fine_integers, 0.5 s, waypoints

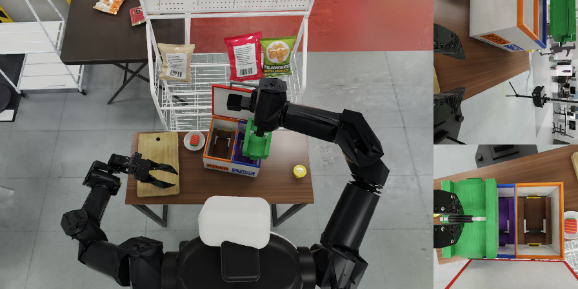R 480 -122 300, 0 -1 -100, 97 -22 0, 13. L 362 222 109, -20 -89 -41, -98 22 0, 47. Camera 9 43 1347, 38 0 -93, -3 -100 -1
48012,-12249,29994,24514,19537,-155,1264,36175,22230,10929,13161,-16377,8447,4692

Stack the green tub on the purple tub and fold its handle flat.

49133,-10248,29867,24506,19459,28,0,36167,22221,10929,13171,-16375,8438,4808
